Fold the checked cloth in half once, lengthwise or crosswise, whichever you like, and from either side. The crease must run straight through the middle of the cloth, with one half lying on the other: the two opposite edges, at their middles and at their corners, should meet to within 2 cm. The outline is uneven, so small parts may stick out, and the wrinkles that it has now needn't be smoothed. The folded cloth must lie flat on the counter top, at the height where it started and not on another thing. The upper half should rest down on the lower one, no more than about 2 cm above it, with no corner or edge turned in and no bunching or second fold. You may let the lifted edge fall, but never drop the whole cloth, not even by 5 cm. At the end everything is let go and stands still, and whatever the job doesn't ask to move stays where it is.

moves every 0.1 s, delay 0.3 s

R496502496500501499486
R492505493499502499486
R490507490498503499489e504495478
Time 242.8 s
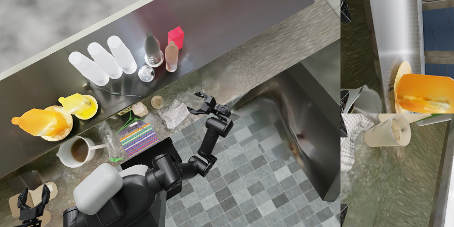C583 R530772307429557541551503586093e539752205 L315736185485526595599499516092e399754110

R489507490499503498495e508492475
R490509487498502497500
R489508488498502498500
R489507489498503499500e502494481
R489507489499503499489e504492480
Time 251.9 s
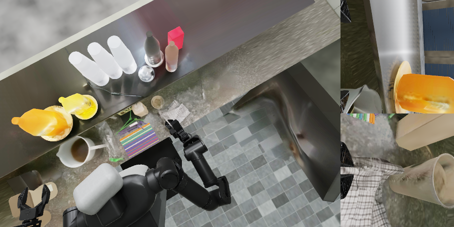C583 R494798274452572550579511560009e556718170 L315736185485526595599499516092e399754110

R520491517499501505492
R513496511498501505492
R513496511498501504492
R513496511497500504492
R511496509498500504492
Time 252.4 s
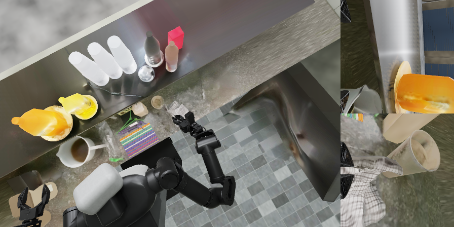C583 R506790281443569545578528557009e559717175 L315736185485526595599499516092e399754110

R512498510499500503492
R511500510498500504492
R512501511498500504492
R512501511498500504492
R513501511498501504492
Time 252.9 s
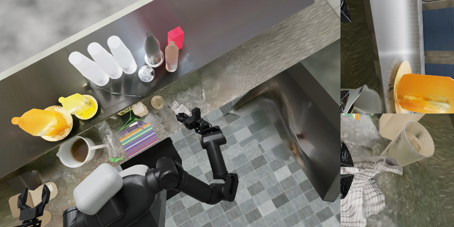C583 R512790284438566542575536555009e561717180 L315736185485526595599499516092e399754110

R510500510499501503492
R510502509499500503492
R509503509498500503492
R510506509498500503492
R509506509498500504492
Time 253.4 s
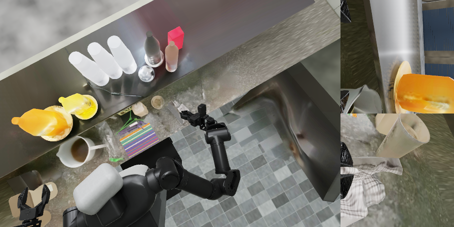C583 R517791288434564539573543553009e563718186 L315736185485526595599499516092e399754110

R511507509498500504492
R509505508498500503492
R508507507498500502492
R507508507498500503492
R508510508498501504492
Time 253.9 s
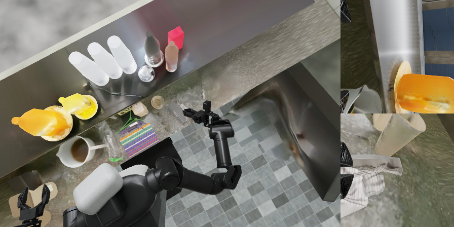C583 R523794292430561537570550551009e564720192 L315736185485526595599499516092e399754110

R509510508498501503492
R509509508498500503492
R507507507499500503492
R507508507498501503492e497508511
R507509507497501503492
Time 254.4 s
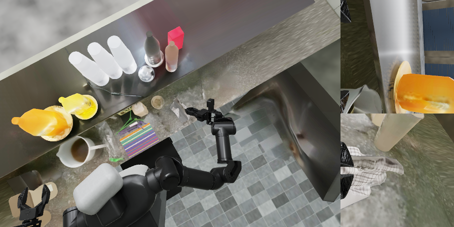C583 R527798295427559535568556548009e564721199 L315736185485526595599499516092e399754110

R508509508498501503492
R508510508498501502492
R508511507497502502492
R506508507498501502492
R505504505499500501514
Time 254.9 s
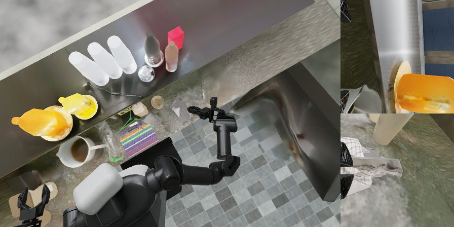C583 R531803298424556534565561545009e564724205 L315736185485526595599499516092e399754110

R504502504500500500514
R507499504500500500525
R509494506500500500519
R511493508501500499512
R515482507501500500518
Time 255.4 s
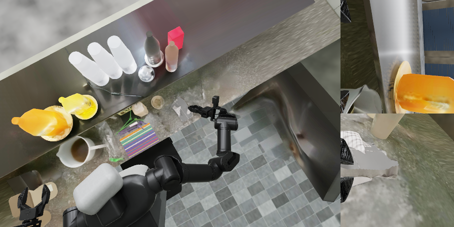C583 R534805300423555533564564542020e563725210 L315736185485526595599499516092e399754110

R519472506500500500515
R519459504500500499521
R515451501501500499514
R508468501501499500509
R503489501
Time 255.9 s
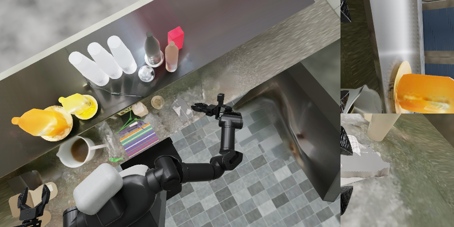C583 R541796302423555533564565541048e565721213 L315736185485526595599499516092e399754110

hold
hold
hold
hold
hold
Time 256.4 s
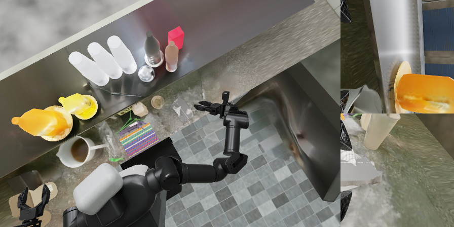C583 R544786303423555533564564542059e567716211 L315736185485526595599499516092e399754110

hold
hold
hold
hold
hold
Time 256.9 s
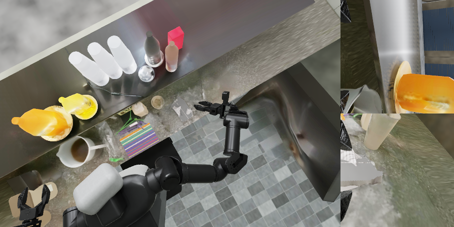C583 R544786303423555533564564542059e567716211 L315736185485526595599499516092e399754110

hold
hold
hold
hold
hold
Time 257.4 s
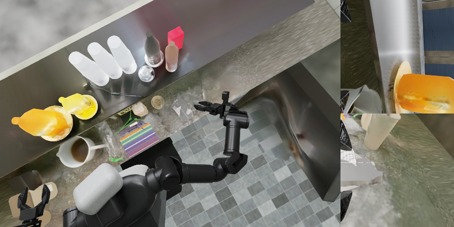C583 R544786303423555533564564542059e567716211 L315736185485526595599499516092e399754110

done
